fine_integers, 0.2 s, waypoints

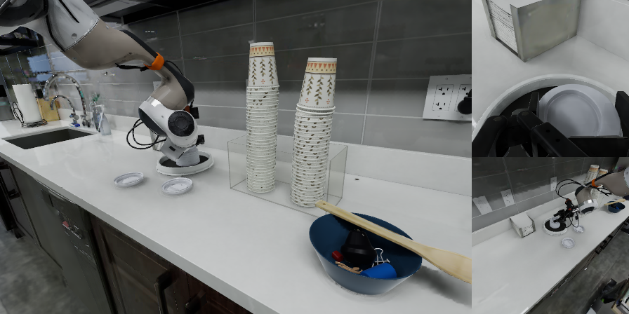R 758 163 85, 59 68 -42, 76 -66 0, 77. Camera 130 -571 358, 75 57 -34, 59 -80 -5
75834,16304,8469,-21200,-9694,-13516,7712

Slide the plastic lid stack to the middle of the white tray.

74850,16693,8463,-21311,-9709,-13341,7681
